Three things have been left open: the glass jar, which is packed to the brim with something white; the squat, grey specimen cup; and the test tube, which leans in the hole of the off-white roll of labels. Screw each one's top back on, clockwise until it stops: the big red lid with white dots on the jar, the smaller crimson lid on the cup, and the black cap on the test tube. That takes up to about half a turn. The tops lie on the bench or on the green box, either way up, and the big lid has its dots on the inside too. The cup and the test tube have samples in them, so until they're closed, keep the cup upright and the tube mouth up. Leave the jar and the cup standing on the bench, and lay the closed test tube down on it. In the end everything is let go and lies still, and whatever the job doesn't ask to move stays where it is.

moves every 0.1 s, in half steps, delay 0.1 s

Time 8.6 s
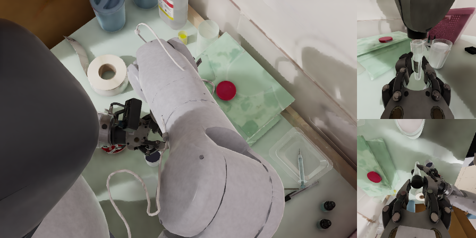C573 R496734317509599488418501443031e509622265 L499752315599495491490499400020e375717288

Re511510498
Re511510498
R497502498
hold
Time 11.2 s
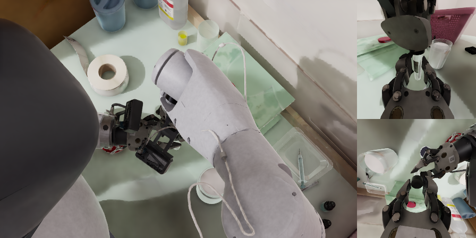C573 R497741316490599488423500564031e527640259 L500752315599495491491500400020e376717288

R506506495500590497490
R508504493498570496490 L502496497
R507504490497552498490e482462504 L504496495
R509504492497526498490e481466508 L502496497
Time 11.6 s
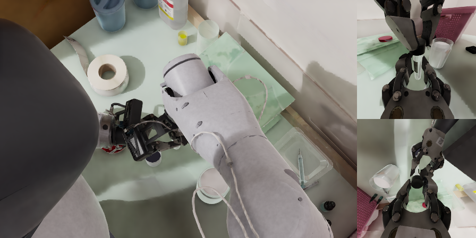C573 R496742316485599495462499592031e528638257 L499753316599496491491500400020e375717288

R509504494498504496490
R508506496
R506506495
R506506495
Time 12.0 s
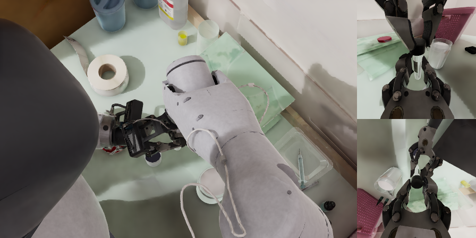C573 R496741315485599495468500595031e526634257 L500752315599495490490499400020e376717288

R506506495
R506506495
R506506495
R506506495
R506506495
R506506495
R506506495
R506506495
R506506495498514496509
R505506496498530496500
R502506497498558499500
R501504498498582499500e472458507
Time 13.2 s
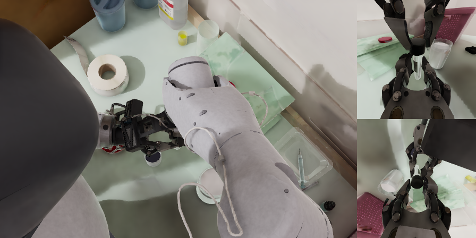C573 R496741316484599498486500599033e525632258 L500752316599495491491500400020e376717288

R502504497497596498509e478462503
R505502496496600495500 L501504496
R505502496497598498500 L501506496
R504502495498598499500 L500508497
